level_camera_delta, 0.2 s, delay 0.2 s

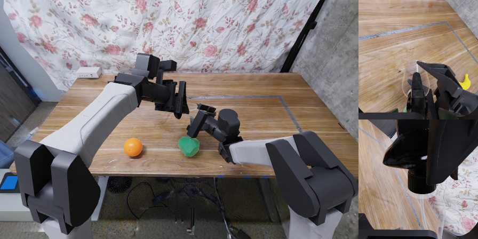R 63 500 514, -65 5 76, 44 -79 43, 56. L -5 431 445, 60 62 51, 79 -36 -50, 66. Camera 632, -1 73 68, 100 1 0

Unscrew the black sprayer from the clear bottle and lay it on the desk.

R500500500500500500479 L508505514504499499455
